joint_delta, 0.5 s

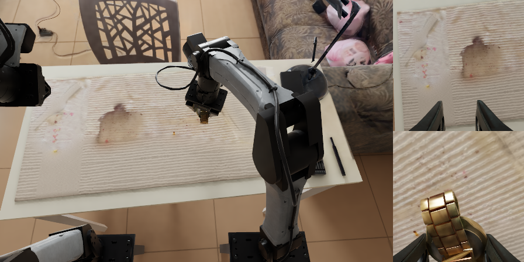R joints 24 119 101 -69 0 45, 373 -61 94, 3 2 -100, -35 -94 -3, 47. L joints 13 78 100 -83 6 11, 282 278 322, 50 1 -87, 1 -100 0, 29. Camera 3 -2 728, 43 -5 -90, -2 -100 5

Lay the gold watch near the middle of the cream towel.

R590582648443505573455 L500500500500500500501
